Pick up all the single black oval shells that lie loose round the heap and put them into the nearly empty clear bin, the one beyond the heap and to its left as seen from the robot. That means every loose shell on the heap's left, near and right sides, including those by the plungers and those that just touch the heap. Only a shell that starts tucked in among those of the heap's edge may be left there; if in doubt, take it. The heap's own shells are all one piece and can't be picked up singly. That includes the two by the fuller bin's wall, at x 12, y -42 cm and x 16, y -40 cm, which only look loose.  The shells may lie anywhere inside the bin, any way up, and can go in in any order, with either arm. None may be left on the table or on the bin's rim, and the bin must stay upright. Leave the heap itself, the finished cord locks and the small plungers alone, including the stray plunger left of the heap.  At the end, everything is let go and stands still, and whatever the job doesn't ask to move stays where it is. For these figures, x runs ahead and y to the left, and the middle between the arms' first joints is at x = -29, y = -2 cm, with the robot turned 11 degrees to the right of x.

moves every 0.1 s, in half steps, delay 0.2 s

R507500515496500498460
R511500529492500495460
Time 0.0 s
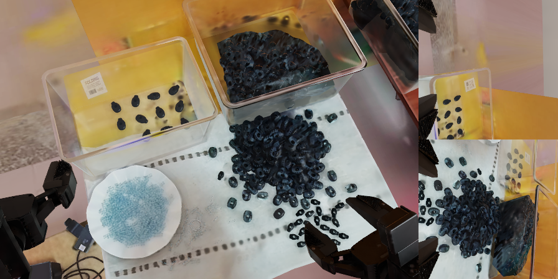C568 R547697300458558570586502550083e608626186 L422662310482557580598501521082e442653192

R522492565489498491460e534554580
R531492590483498486468e538576619
R542486617484496480484
R542484623482498482493
R543486627482498482500
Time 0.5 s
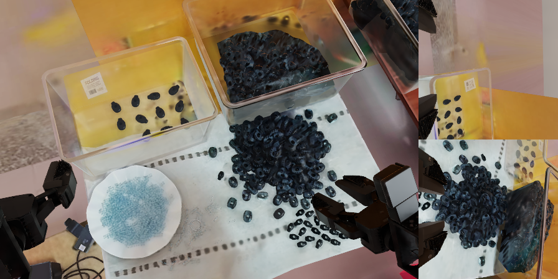C568 R552699311463571560586502551037e612636202 L422662310482557580598501521082e442653192

R541490625482498484500
R542498623480500484500
R538506619478500482500
R532534598478500482500
R532560578478500482500e498448622
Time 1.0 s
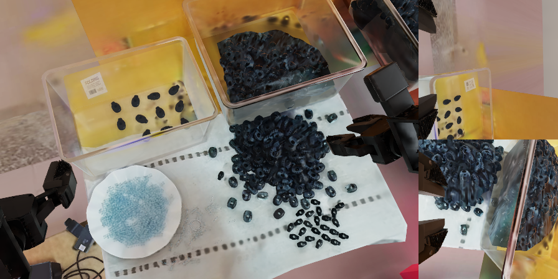C568 R562699340473586543584499554033e610647247 L422662310482557580598501521082e442653192

R505562533483498488500e493468572
R503548514491500491500
R498526502
R500506502
hold
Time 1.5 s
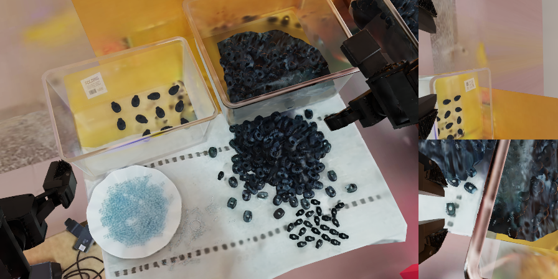C568 R566710352484594530584497554033e611638271 L422662310482557580598501521082e442653192

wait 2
R495524508500498500494
R488548517500496500494
R493544509
R498528504
R499514506e507490507
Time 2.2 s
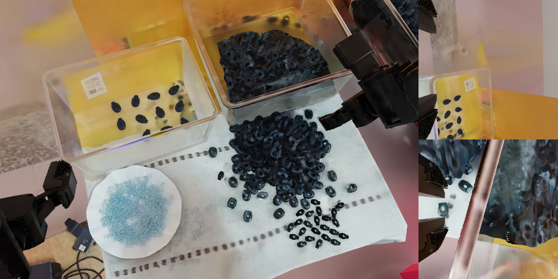C568 R564716355483594530583497556028e610637273 L422662310482557580598501521082e442653192

R498512498e509488507
R506506503502500500473
R502502502502500500473
R502502496498500500480
R500502496498500500480
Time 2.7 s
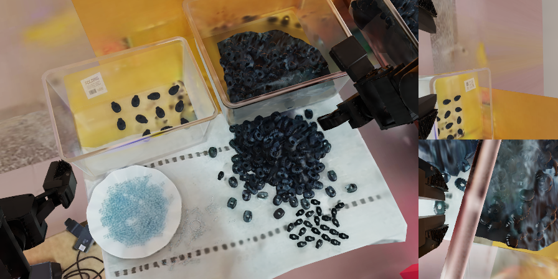C568 R564718356483594531583497556021e611635274 L422662310482557580598501521082e442653192

R500502496500500500480
R500502496
hold
hold
hold
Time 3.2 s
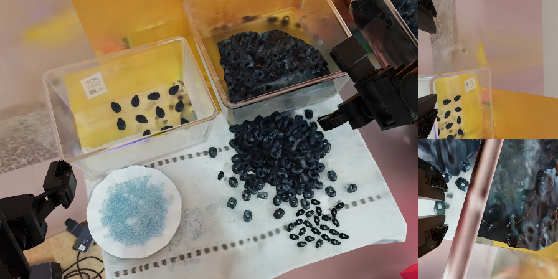C568 R564718356483594531583497556021e611635274 L422662310482557580598501521082e442653192

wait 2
R502494496
R503486492
R507474495
R506466497
R504478500e512486505
R502490504e509488509
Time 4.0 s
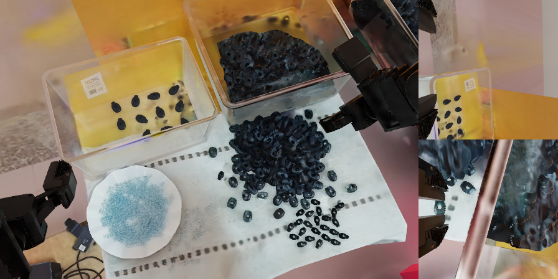C568 R564716353483594530583498556021e612635273 L422662310482557580598501521082e442653192

R503498506
R499498506
R499496506
R499496506
R499496506
R499496506
R499496506
R499496506
R499496506
R502498504
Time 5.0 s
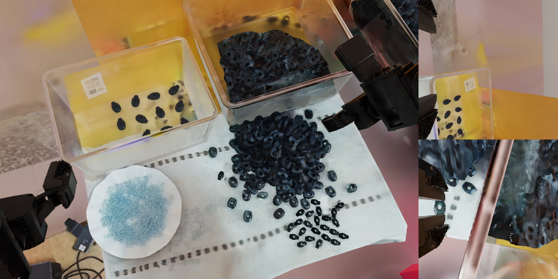C568 R565714353483594530583497556021e614634274 L422662310482557580598501521082e442653192

hold
hold
hold
hold
hold
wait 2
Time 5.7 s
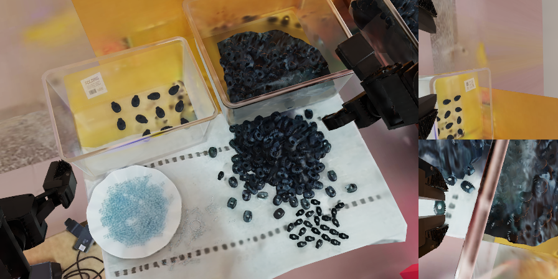C568 R565714354483594531583497556021e614634274 L422662310482557580598501521082e442653192

R500482496
R503466492
R486436480502500502490
R469416469502500504490e495508493
R431416465505500509490e492504503
R419424466506500505490
R402436460503498506490
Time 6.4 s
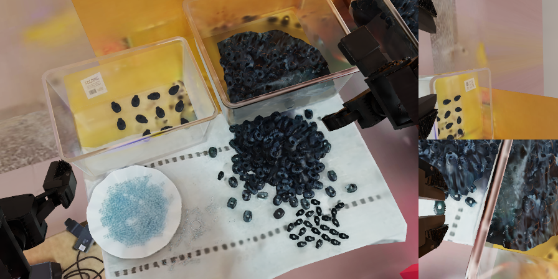C568 R560700348481593531583499556021e613635273 L422662310482557580598501521082e442653192

R397440463505500507490
R391450467503500506490e491486529
R388454470503498506490e492474541
R387458482506496505490
R378464490504496504490
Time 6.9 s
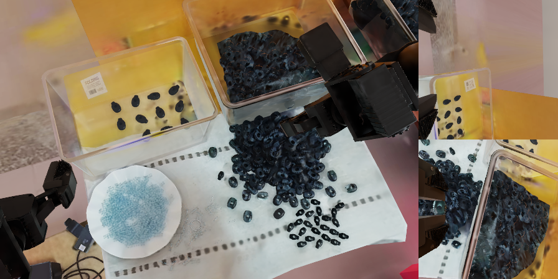C568 R534685339476591534584502554021e606636278 L422662310482557580598501521082e442653192

R375468507503498506490e430488553
R375476521503498506490e428478555
R380486534506498505490
R378494538503498506490
R387514543501500506490
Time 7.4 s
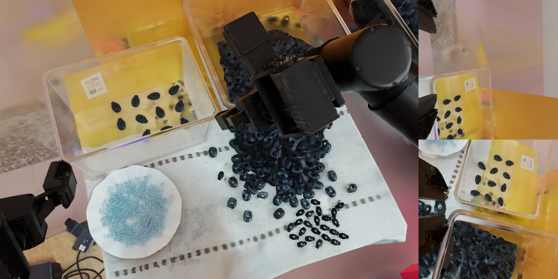C568 R500677341470588537583504556021e588633289 L422662310482557580598501521082e442653192

R393528547503500506490
R407558545501500506490
R419576542501500506490
R438596538502500502490
R446604535502500502490e443484504
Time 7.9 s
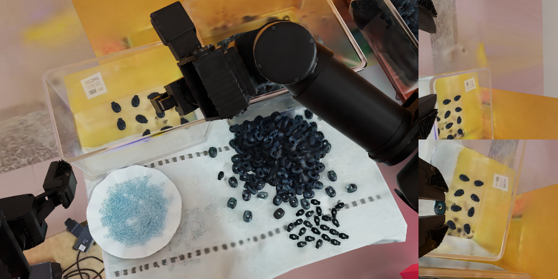C568 R475685352465585540582508556021e568631294 L422662310482557580598501521082e442653192

R457604532502500502490e440482500
R466602535502500500490
R477576524
R490550517
R497522512500502500514
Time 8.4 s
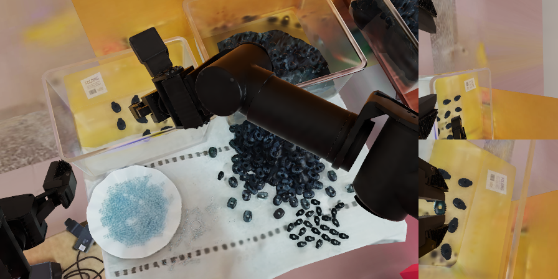C568 R462710361461582541581510557021e552627293 L422662310482557580598501521082e442653192

R500506502500500500512
R500500500500500500510
hold
hold
hold
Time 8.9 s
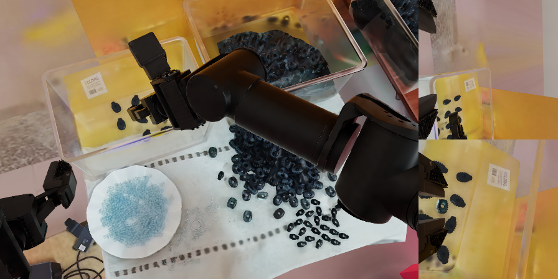C568 R461714363462583541582510557031e546625292 L422662310482557580598501521082e442653192

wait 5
R507484495
R513468489
R524434478500496498500
R532408465498490496500
R536388463500486496500
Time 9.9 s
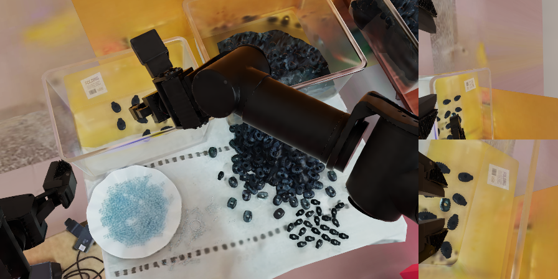C568 R464710361463583541582509556032e552626294 L422662310482557580598501521082e442653192

R542386464500484496500
R558396460501484494500
R572404461503484494500
R590434461501484494500
R606456463501486492500
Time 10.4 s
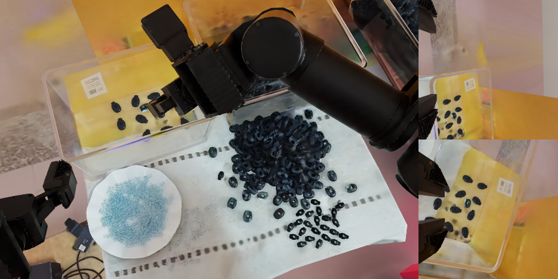C568 R477684351464586535575504566032e570626297 L422662310482557580598501521082e442653192

R618486466501486490500
R618504468501484492500e612476489
R620522468499484492500e614470484
R620530470499486490500
R617544472499484490500
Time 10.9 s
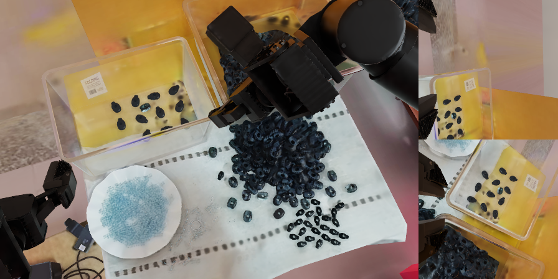C568 R506678342466589531566500575032e595623296 L422662310482557580598501521082e442653192

R617548480499484492500
R614554482497486490500e590454463
R610560485499486490500e582446464
R608568483499484490500
R607574479495484489500
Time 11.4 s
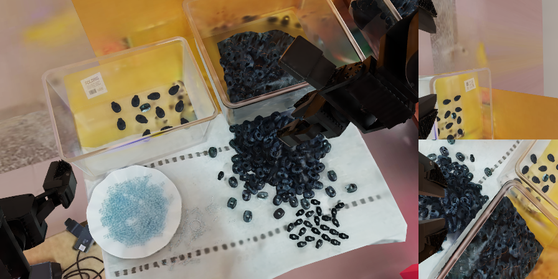C568 R536689338470592526556495583032e619614287 L422662310482557580598501521082e442653192

R596578482495486491500
R586580485497488492500
R552570485497492494500
R521556488496496496500
R501528494
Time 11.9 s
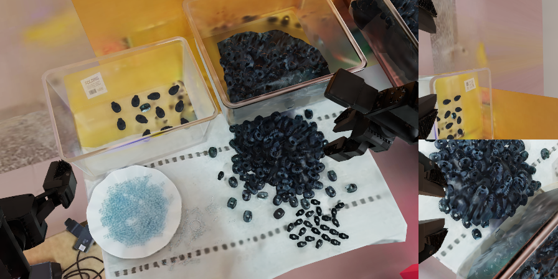C568 R560707337474594522544491589032e630606280 L422662310482557580598501521082e442653192

R501510494
hold
hold
R498516500498508502500
R494530499498516502500
R494530501500512500500
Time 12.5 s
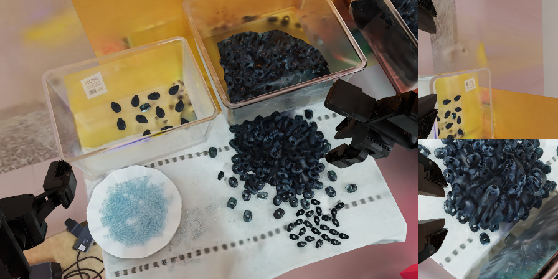C568 R561713336475594521544492589032e629609279 L422662310482557580598501521082e442653192

R496522504
R499512506
R500510502
R500504500500500500468
R498502500500500500468
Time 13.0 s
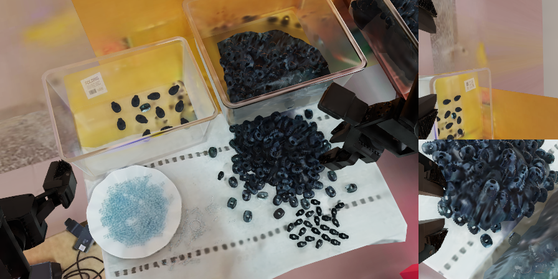C568 R560718336476594522550492587032e627613280 L422662310482557580598501521082e442653192

R500502500500500500477
R500502500500500500478
R500502500500498500478
hold
hold
hold
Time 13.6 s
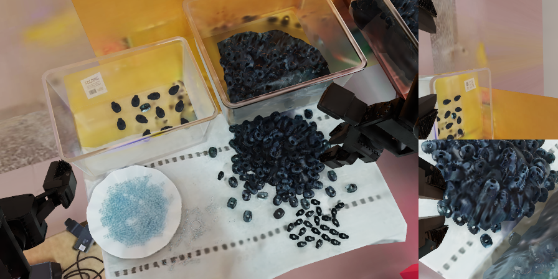C568 R560719337476594522549492587023e627613280 L422662310482557580598501521082e442653192

hold
R500482498
R502464496498502500490
R482430502500510502490
R461406506500518502490
R426400513502520504490
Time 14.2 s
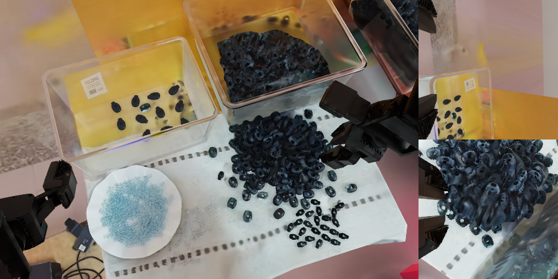C568 R560714335476595521551494586023e627612280 L422662310482557580598501521082e442653192

R406408516502520504490
R396416513500520504490
R400420518500522504490
R398426518500522504490
R398434518500522504490
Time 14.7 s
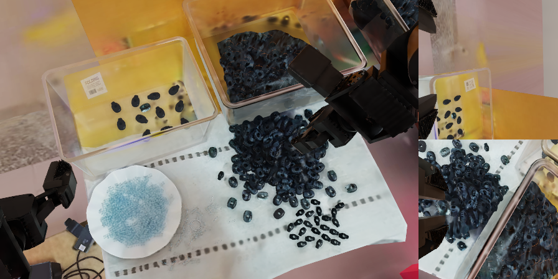C568 R539692335478595523567497575023e616617288 L422662310482557580598501521082e442653192

R390444515500522504490
R388450513498522502490
R382462512498522502490e411482543
R382470516498524502490e408476539
R383492520498522502490
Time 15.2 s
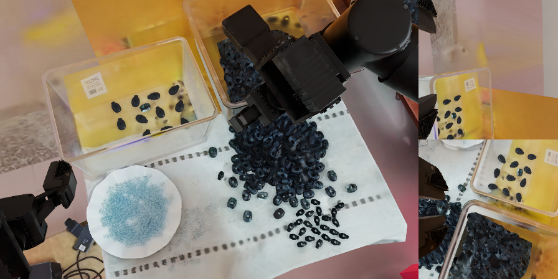C568 R510677338481595526581501559023e594620298 L422662310482557580598501521082e442653192

R383514524498522502490
R407554529498524502490
R426582533496522504490e420498496
R458610536496520502490e436500493
R478616540498518498490
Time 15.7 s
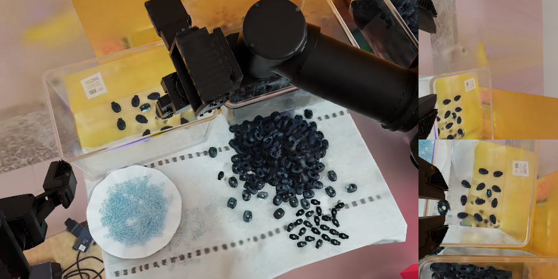C568 R481682344483595527591505541023e568619302 L422662310482557580598501521082e442653192

R489616533498512498490
R491608531
R497578526
R504552521
R503522514500502498514
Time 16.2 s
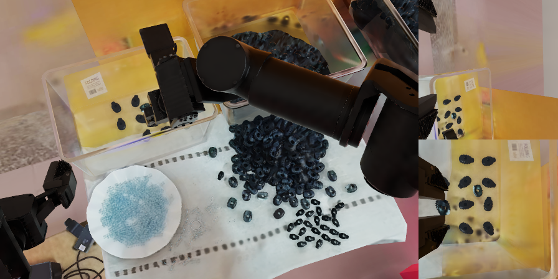C568 R474709352484595528594507532022e552620298 L422662310482557580598501521082e442653192

R505506507500500498507
R502498502500500500505
hold
hold
hold
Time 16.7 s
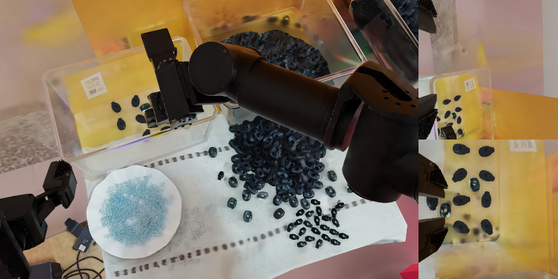C568 R474714354485595528595505532029e547619297 L422662310482557580598501521082e442653192

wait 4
R503480494
R505460490
R506422479498498500500
R507394467
R512376465498498500500
R516372459496498500500
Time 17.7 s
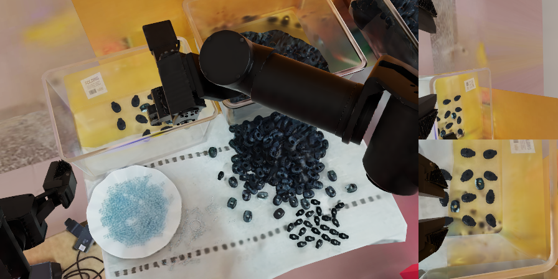C568 R477703351488596526595504530029e555619299 L422662310482557580598501521082e442653192

R541386458496498500500
R565402458496498500500
R597454460496500498500e610486507
R613492461496500498500e623484499
R624526462496498496500
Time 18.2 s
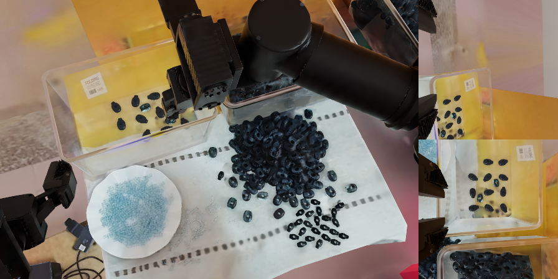C568 R490676340490597522595503530029e574618302 L422662310482557580598501521082e442653192

R617540460496498496500
R617550460494500495500
R615554461494500497500e602470468
R614558465494500497500e596462466
R616562466495498493500
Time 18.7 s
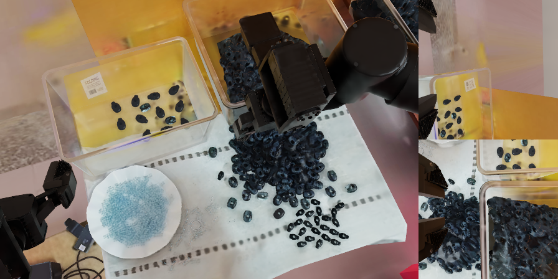C568 R521684331493598518596502529029e603616296 L422662310482557580598501521082e442653192

R613566461494498495500
R615568461492500495500
R606572465492500495500
R598576468494500495500
R561568476494500495500
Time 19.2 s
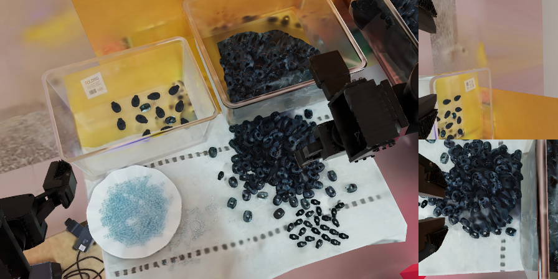C568 R551700324496599513596500529029e623608287 L422662310482557580598501521082e442653192

R527556489
R502530496
R502512496
hold
hold
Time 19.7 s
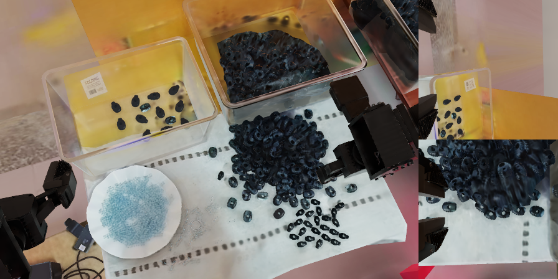C568 R561712320498599511596498529029e627609283 L422662310482557580598501521082e442653192

R498516502500498500500
R498532502500496500500
R500532498
R502524498
R502514500
R500510498
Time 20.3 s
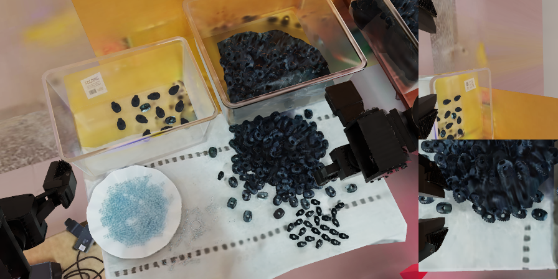C568 R561717320498599511595499531029e625611283 L422662310482557580598501521082e442653192

R500506498500500500471
R500502498500500500471
R500500500500500500480
R500500500500500500485
R500500500500500500485
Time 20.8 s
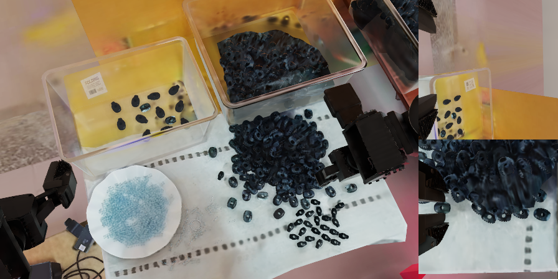C568 R561719320498599511595499530016e625611284 L422662310482557580598501521082e442653192

R500500500500500500485
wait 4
R500480500500498500490
R500460500500496500490
R476426514504480498490
R453402523508466501490
R422396538512458503490
R413402547512456501490
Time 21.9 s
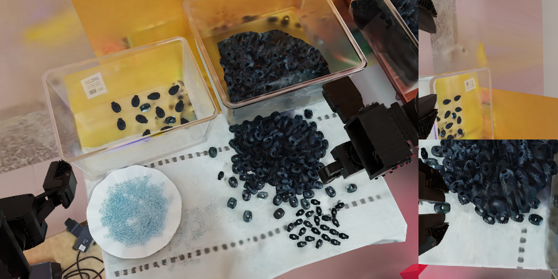C568 R557706321497599512590497543016e623609287 L422662310482557580598501521082e442653192

R400408550512456503490
R404410556514458501490
R400416554512458501490e412496555
R398422556512458501490e404486554
R395432560512460501490
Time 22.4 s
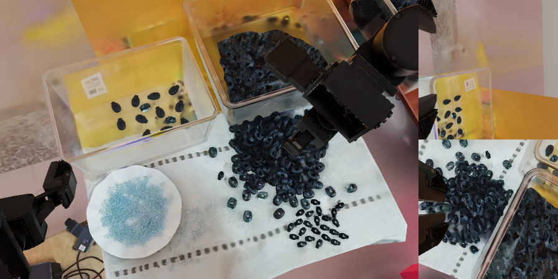C568 R535686331491598518569493572016e609607297 L422662310482557580598501521082e442653192

R393438559510458501490
R387456559510458501490
R383464560510460501490e401444528
R382494556510458501490e415430523
R379520562512452499490e412430515
